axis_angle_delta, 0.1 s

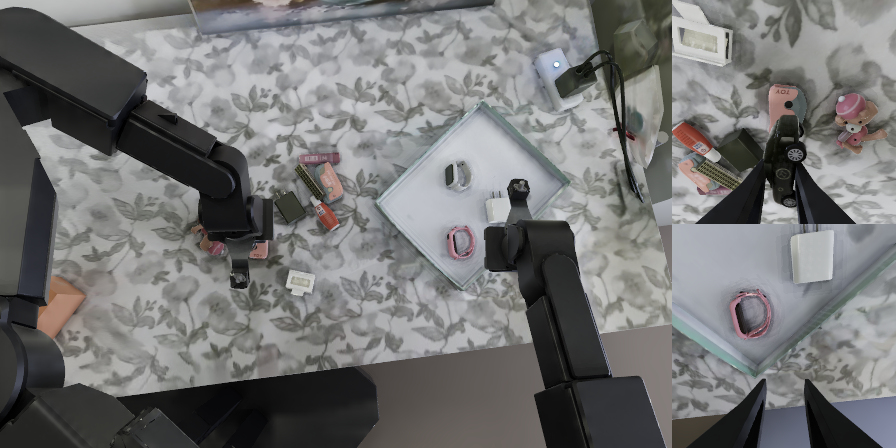R 528 -173 112, 1 -1 -100, 63 -78 1, 31. L 289 182 96, 3 0 -100, -66 75 -2, 23. Camera 277 -22 947, 13 11 -99, 65 -76 0

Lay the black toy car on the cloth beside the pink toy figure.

right position: -3.3 7.6 0.0; rotation: 0.04 0.04 1.00 9.6; gripper: 3.6
left position: -4.3 4.8 -0.4; rotation: 0.02 0.83 0.56 1.7; gripper: 1.6
